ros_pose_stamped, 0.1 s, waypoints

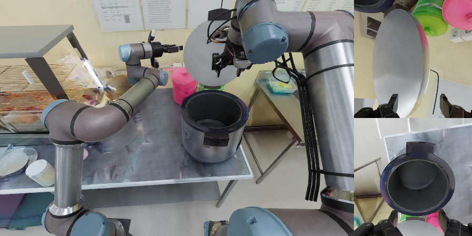R 468 -184 594, 38 -6 -92, 3 100 -6, 69. L 805 21 558, 56 -82 -12, 79 57 -23, 70. Camera -85 -9 916, 69 3 -72, 4 -100 0
right_pose: {position: {x: 0.4680, y: -0.1838, z: 0.5937}, orientation: {x: 0.007, y: 0.981, z: -0.030, w: 0.194}}
right_gripper: {position: 0.0694}
left_pose: {position: {x: 0.8054, y: 0.0211, z: 0.5577}, orientation: {x: 0.272, y: 0.696, z: -0.376, w: 0.548}}
left_gripper: {position: 0.0702}

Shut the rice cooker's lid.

right_pose: {position: {x: 0.4608, y: -0.1772, z: 0.6042}, orientation: {x: 0.007, y: 0.980, z: -0.031, w: 0.194}}
right_gripper: {position: 0.0701}
left_pose: {position: {x: 0.8230, y: 0.0226, z: 0.5594}, orientation: {x: 0.273, y: 0.693, z: -0.379, w: 0.550}}
left_gripper: {position: 0.0697}
